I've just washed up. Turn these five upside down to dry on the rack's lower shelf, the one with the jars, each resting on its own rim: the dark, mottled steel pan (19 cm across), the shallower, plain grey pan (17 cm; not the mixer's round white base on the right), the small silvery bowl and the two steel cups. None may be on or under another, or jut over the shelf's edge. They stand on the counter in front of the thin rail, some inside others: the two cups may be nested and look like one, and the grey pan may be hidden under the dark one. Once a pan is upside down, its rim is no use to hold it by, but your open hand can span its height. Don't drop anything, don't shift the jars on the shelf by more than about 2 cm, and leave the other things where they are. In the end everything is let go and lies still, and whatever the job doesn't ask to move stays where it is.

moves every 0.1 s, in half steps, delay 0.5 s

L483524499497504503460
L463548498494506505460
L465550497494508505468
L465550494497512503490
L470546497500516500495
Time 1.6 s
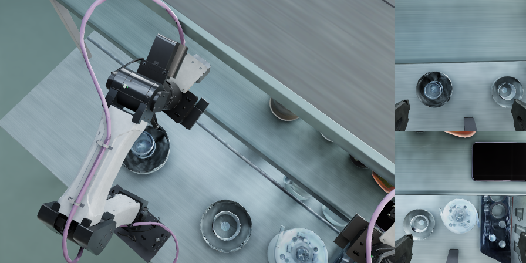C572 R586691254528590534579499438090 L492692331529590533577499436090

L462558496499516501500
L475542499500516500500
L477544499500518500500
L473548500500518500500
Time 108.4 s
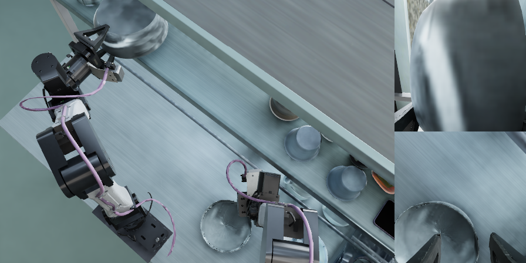C572 R539792289488595528599509512041 L444705379561502579507599492069

R490546386447488504500 L510504496503510497490
R490546386447488504500 L510508494499510496490
R488546385447488504500 L512512492498510494490
R487544383447488504500 L513518491495510494490
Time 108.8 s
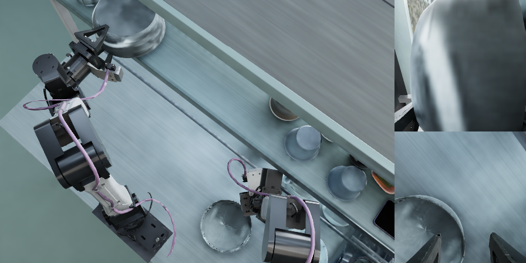C572 R542795288491597523598505519041 L443707381561501579501600498069

R484538383449492506500 L513516491493510493490
R481534383452494506500 L512516489491510492490
R478530383454496509500 L512514489491510492490
R477530384454496509500 L512516489491510492490
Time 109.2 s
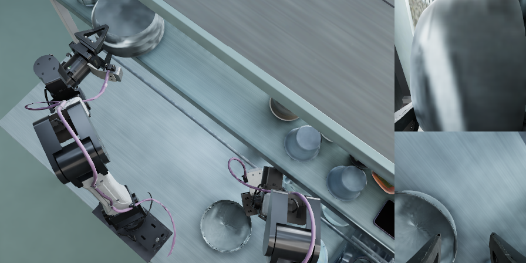C572 R544798288493598519597503523041 L443707382561499579499600502069

R475530385454498509500 L513516488491510492490
R475530385453498510500 L512516489491510492490
R477526390455498510500 L512514489491510492490
R479516404461498508500 L512514489491508492490
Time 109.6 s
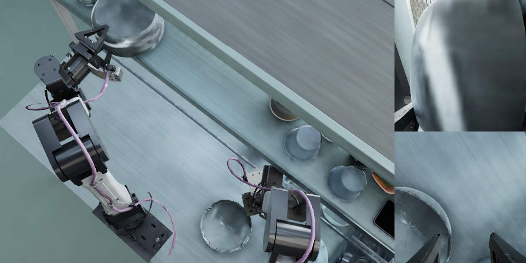C572 R545799288494598517597501526041 L443708382561498579499600503069

R483506427471498507500 L513514491492508494490
R487500450478500506500 L513512491493508495490
R491498465483500505500 L512512492493508495490
R493498474487500504500 L512512492495506497490
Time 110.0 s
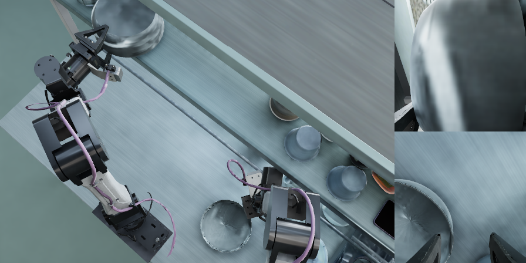C572 R545802283493599509596504526041 L443708382561498579499600503069

R494498484491500502500 L512512495495506497490
R498498494 L509512495495504497490
L507510496495504497490
R500500506 L503510497495502497490
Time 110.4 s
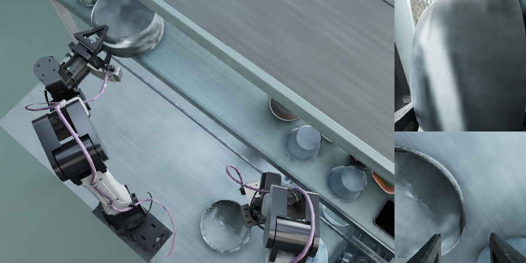C572 R543803276492600502596508526041 L442708382561498579500600502069

R501500507 L503510497495502497490
R500500506 L503510497495502497490
L503510497495502497490
L503510497495502497490
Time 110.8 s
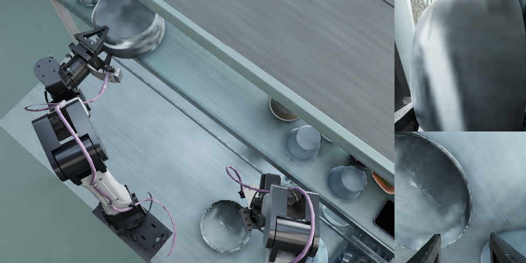C572 R543803273491599496596510526041 L443708381562498578500600502069

L503510497495502497490
L501508499
L501508499
L503508500
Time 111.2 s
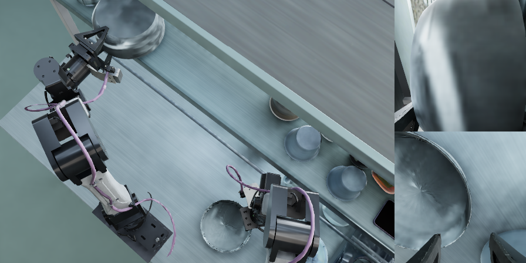C572 R543803274491599496596510526041 L443708381562498578501600502069

L503506500
L501506499
L501506499
L501506499
L501506499
L503506500
L503506500
L500506500
L500506500496500498522
L503506500497500500522
L496496504504496502516
L491478511512492508500
L491478511512492508500
L491478511512492508500
R501520501 L488484508512492508500
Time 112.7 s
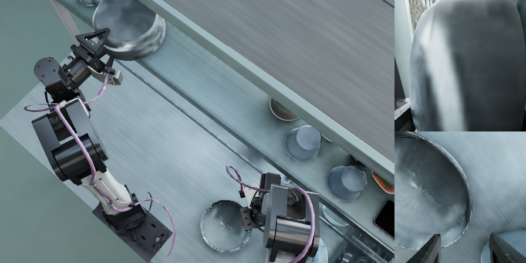C572 R543803274490599497596510526041 L444711380565500576504600496081

R502540506 L487490506512492508500
R502554506 L471492486512492508500
R502552509 L458492468511492506500
R504532513 L461492468510494505500
R503524516507500499500 L457490464507496505500
R503520516507500499500 L462488464504496502500
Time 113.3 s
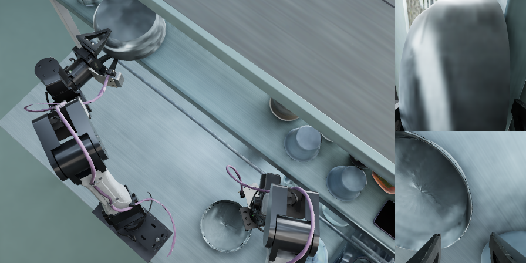C572 R543805273490599496596510526041 L445712379566501575505600494090

R502522511 L465488464
R501520507 L469486468
R502518506 L483474481507498505500
R502518509 L491470490511498506500
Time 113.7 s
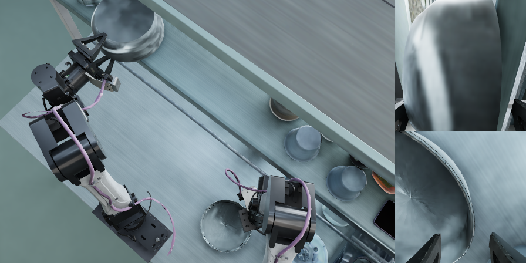C572 R543813273490599494596511526041 L441712376565500576503600498090

R502518509 L493470493511498506500
R502516506 L492470494511496506500
R501514504 L492470497509496508500
R501516501 L492472497509496508500
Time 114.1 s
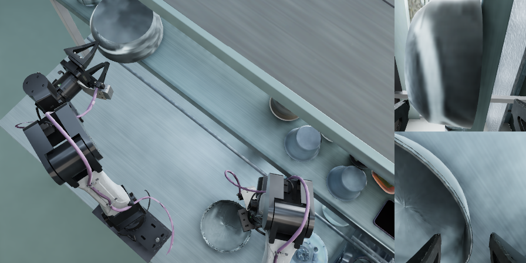C572 R543816273490599496596510526041 L437715372564500577505600495090

R501512504 L492474497508496506500
R501508504 L493482498507496505500
R501502504 L496492501
R501500504 L497496503
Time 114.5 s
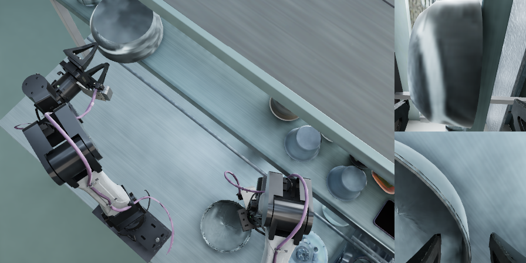C572 R543819274490599497596510526041 L437714371565500576505600496090

L497498503
hold
hold
R501500501500500500460
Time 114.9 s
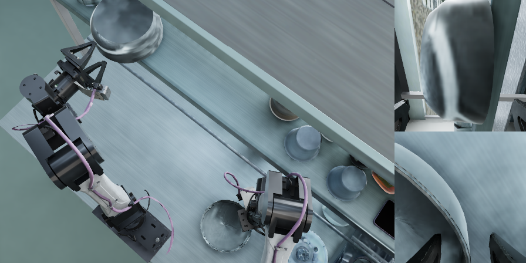C572 R543821274490599497596510526041 L436711370564499577503600499090

R500500500500500500460
R500500500500500500482
R506500498499500496491
R507500499499500496491
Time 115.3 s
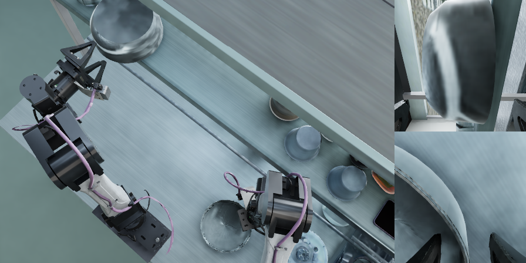C572 R543821274490599497596510526041 L436711370564499577502600500090

R506500498499500496491
R500488497 L489500491
R493476495 L479498479
R490452495 L480490478
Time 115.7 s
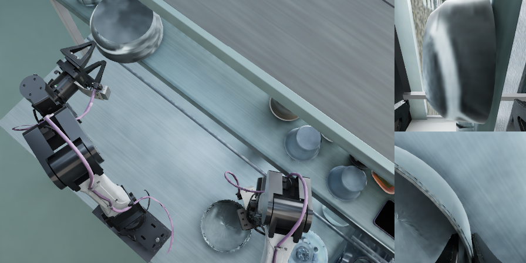C572 R542820275488599497596512526010 L436711370564499577502600500090

R490426498 L490484480
R487410506504502499491 L506466486500508500500
R478400514508506509491 L512454492500508500500
R465404521515514516491 L514450501497506500500
R455412519517520522491 L515450511496506498500
R446422511520524528491 L533470535496506498500
R440426514521524532491 L548490554495504497500
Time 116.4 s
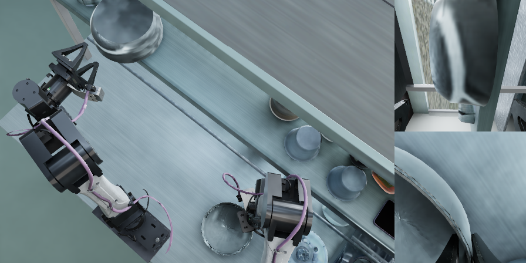C572 R543816272493600496596507525010 L432709369561498579502600501090

R446440521519518531491 L544506549495504497500
R449436530524518533491 L539510556
R448432535526520533491 L539512565
R451438533525518531491 L536514559
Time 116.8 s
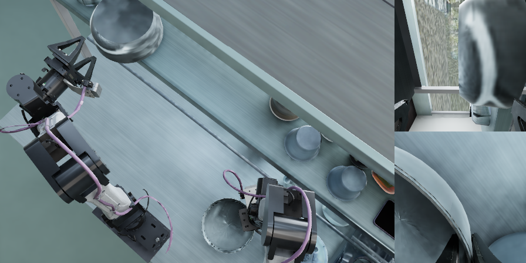C572 R543805273495600502598505520010 L432701368562498578501600502090

R451432533525518534491 L543516563
R453428537528520534491 L544518568
R454434536526516533491 L533518559
R455428537529518536491 L527518545
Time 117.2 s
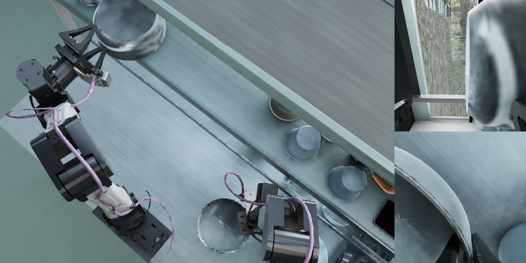C572 R539799271489599507599510510010 L440699375564498577502600501090

R455422540533520537491 L514520531
R457412539535524539491 L505518520
R458404543537524542491 L503518516
R463404549539524540491 L485514489
